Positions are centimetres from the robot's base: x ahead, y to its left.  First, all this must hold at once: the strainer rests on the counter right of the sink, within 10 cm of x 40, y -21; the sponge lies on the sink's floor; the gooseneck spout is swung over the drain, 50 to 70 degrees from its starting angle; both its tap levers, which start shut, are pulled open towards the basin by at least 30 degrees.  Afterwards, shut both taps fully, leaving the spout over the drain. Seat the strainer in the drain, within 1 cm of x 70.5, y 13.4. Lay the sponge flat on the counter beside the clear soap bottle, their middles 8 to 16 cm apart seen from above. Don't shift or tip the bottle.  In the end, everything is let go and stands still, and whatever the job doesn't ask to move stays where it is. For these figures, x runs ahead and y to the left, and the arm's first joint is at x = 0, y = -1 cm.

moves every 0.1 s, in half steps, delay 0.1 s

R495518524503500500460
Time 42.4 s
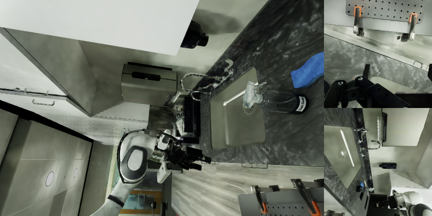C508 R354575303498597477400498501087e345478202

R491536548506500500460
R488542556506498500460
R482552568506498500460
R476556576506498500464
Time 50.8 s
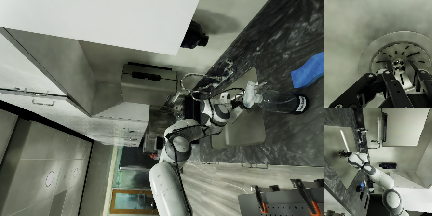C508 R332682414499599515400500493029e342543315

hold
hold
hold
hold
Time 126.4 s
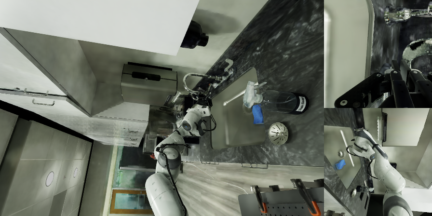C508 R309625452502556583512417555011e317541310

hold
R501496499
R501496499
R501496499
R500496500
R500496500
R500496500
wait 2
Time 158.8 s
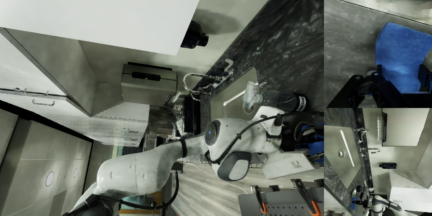C508 R415639303499600500401499510055e365479264

R521502516
R518502513
R511504509
R504504504
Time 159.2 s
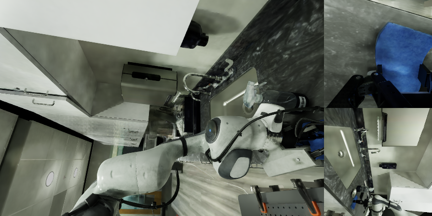C508 R417638305500600500400500509055e366480264

hold
hold
hold
hold
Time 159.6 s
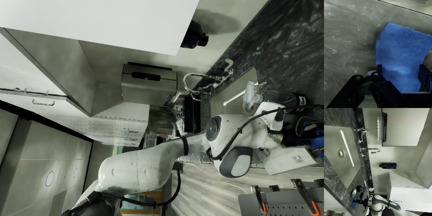C508 R418639305501600500400501510055e366480265

hold
R499498499500500500533
R499498499500500500533
R499498499500500500533
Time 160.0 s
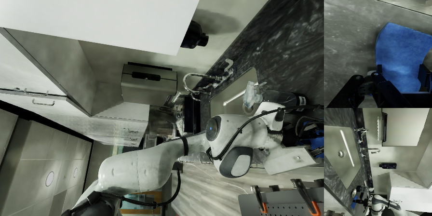C508 R418639305501600500400501510060e366480265

R499498499500500500524
R499498499500500500515
R499498499500500500506
hold
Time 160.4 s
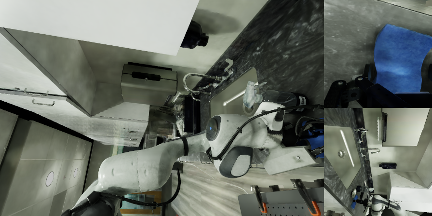C508 R418639305501600500401501510087e366480265

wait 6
R496466499
R493432496
R459408504506510503500
R422394512513520504500
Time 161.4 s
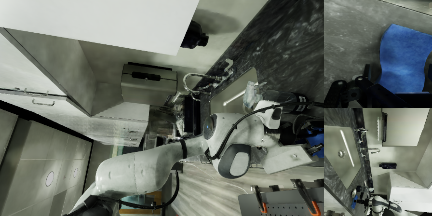C508 R420635305503600498401504510087e365479262

R396410523518528504500
R386432530518532504500
R396454528516530504500
R412472536513528502500
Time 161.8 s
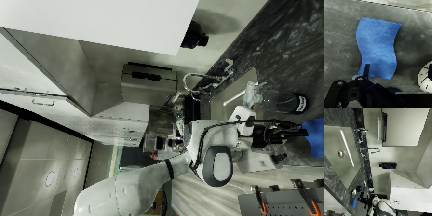C508 R408624310504600505403503523087e361474245

R429482539511526500500
R444490540510522499500
R457494536510520499500
R467494529507516499500
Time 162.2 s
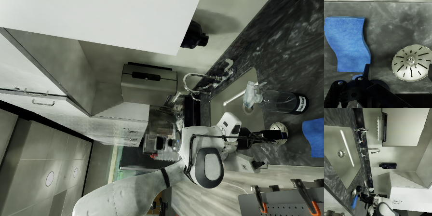C508 R397622315505599510407501536087e358473240

R476496524504512499500
R480498520504510499500
R484500518504508499500
R487502515504508499500
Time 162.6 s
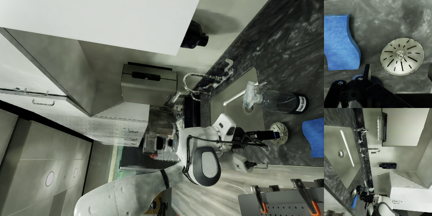C508 R393621319506599512409500542087e357473241

R487502513501506499500
R487504513501506499500
R490504513
R496506507
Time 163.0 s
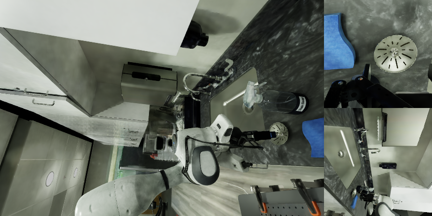C508 R391620322507599514411500545087e357473241

R501506504
R503506503
R504506501
R504506501
R504506501
R504506501
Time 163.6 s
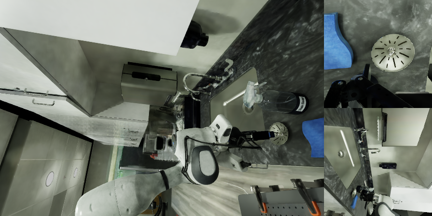C508 R390620322507599514411500546087e356473242

R504506501
R504504501
R503502503
R503498503
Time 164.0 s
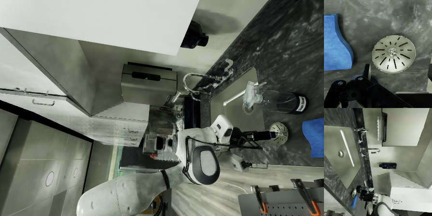C508 R390621322507599514411500546087e356473243

R503498503
R503498503
hold
hold
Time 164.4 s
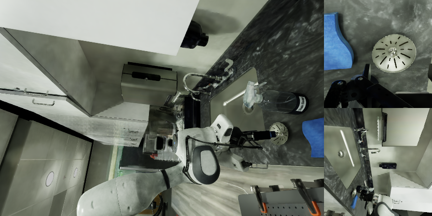C508 R391621322507599514411500546087e356473243

hold
hold
R501508501500502500460
R503518503500502500460
R504526504500502500460
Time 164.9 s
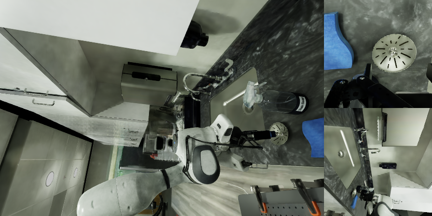C508 R391621322507599514411500546079e357473244

R504532504500502500460
R506536506500502500464
R506536509501502501474
R506538509501502501484
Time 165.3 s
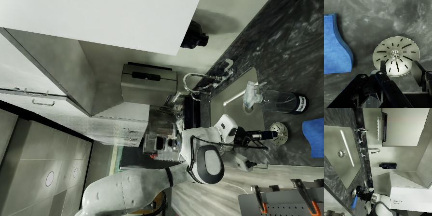C508 R391625322508599513412501547040e358474249

R504536510500498500493
R501534510
R500522508
R500518508
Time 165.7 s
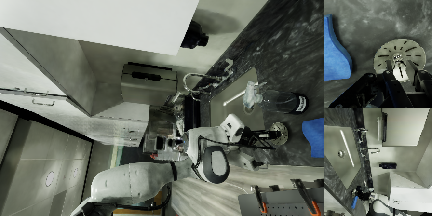C508 R392630323507599513412500548028e359476256

R501516507
R503518506
R504520504
R506518503
